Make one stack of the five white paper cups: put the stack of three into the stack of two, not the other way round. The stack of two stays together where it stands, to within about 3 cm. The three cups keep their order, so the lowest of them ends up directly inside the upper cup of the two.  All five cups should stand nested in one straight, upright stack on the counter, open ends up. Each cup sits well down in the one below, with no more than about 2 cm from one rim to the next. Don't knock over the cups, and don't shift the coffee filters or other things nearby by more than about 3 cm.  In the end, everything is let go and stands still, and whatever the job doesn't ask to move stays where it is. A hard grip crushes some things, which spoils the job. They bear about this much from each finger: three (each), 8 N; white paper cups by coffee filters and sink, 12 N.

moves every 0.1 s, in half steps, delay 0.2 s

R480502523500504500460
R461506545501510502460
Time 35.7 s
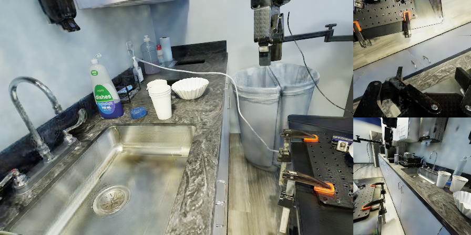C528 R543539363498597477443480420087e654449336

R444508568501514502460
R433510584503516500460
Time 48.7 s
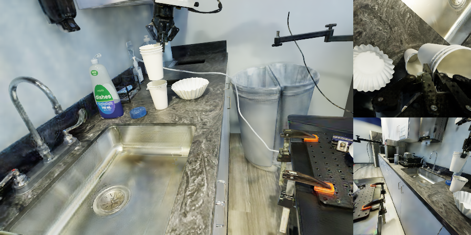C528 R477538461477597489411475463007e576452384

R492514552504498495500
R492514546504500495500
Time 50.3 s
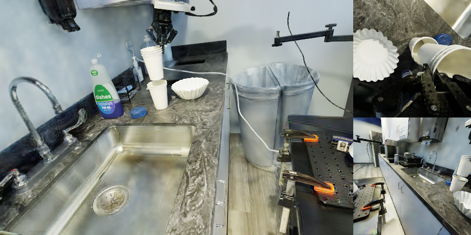C528 R476542472480597491410478462007e570460391

R502496499
R503496498
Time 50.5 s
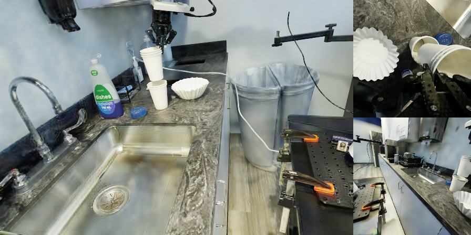C528 R475542472480598491410478462007e570460391

R504498499
R503498498
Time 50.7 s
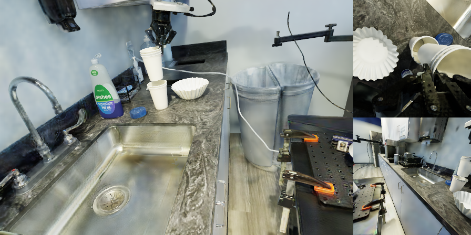C528 R475542472480598491410478462007e569460391

R503498498
R502498496
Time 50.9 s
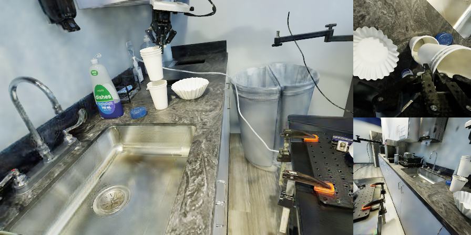C528 R475542473480598491410478462007e569460391

R502498496
R502498496
R502498496
R502498496
R502498496
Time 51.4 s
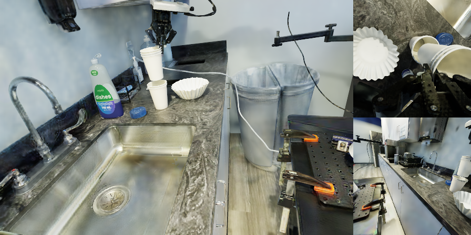C528 R475542473480598491410478462007e570460391

R502498496
R502500496
R502500496
R502500496
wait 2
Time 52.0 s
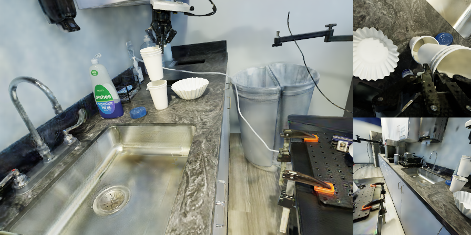C528 R475541472480598491410478462007e570460391

hold
hold
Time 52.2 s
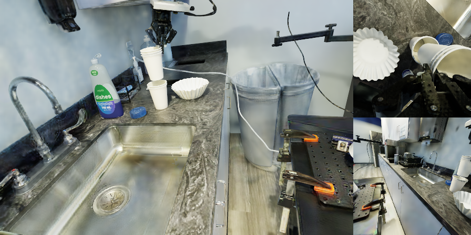C528 R476541472480598491410478462007e570460391

hold
hold
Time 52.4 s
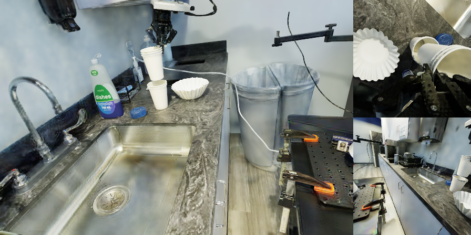C528 R476541472480598491410478462007e570460391

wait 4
R496512501498500501500
R489524498497500502500
R489540498
R488550501
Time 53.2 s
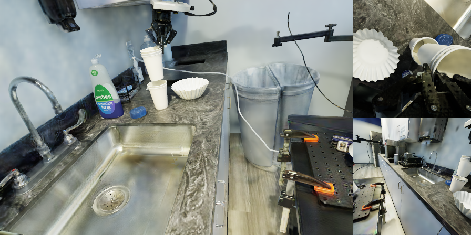C528 R476542471481598490410478462007e570460391

R489558506
R489562508
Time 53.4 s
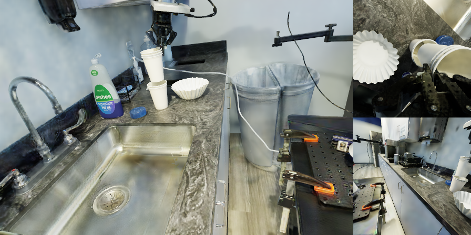C528 R476544470481598490410478462007e570460391

R487560510
R487558510
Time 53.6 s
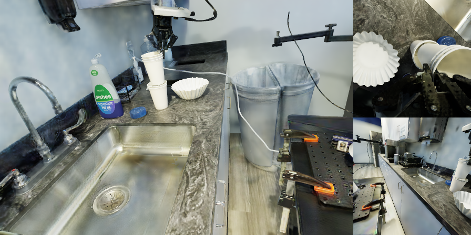C528 R476548470481598490410479463007e569461391

R487554510499498506500
R486552508498498507500
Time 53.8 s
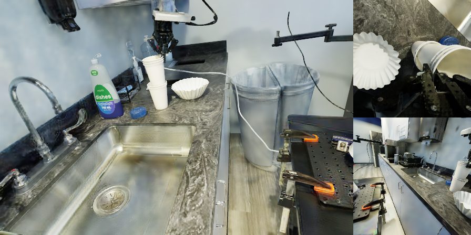C528 R476552470482598490409479463007e569461392

R488548507498498507500
R488544507498498507500
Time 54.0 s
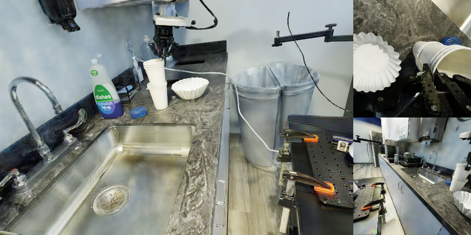C528 R476556470482598490409479463007e568462392

R487540510498498507500
R487538510498498507500
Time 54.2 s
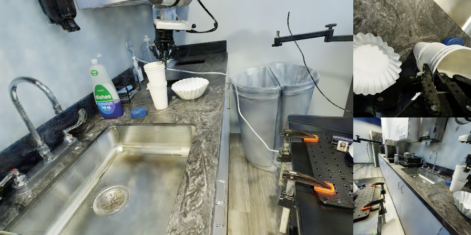C528 R476558470482598490409479463007e568463392

R487536510498498507500
R487536510498498507500
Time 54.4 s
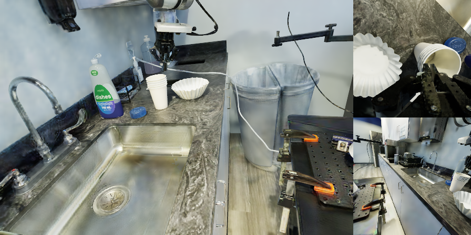C528 R476560470482598490409479463007e567463393

R486534508498498507500
R486530508498498507500
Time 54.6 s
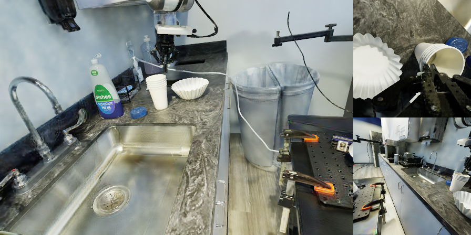C528 R476562470482598490409479463007e567464393

R486528508498498507500
R489526508498498507500
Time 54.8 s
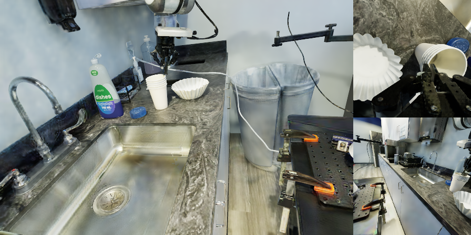C528 R476564470481598490409479463007e567464393

R489524508498498507500
R489524508498498507500
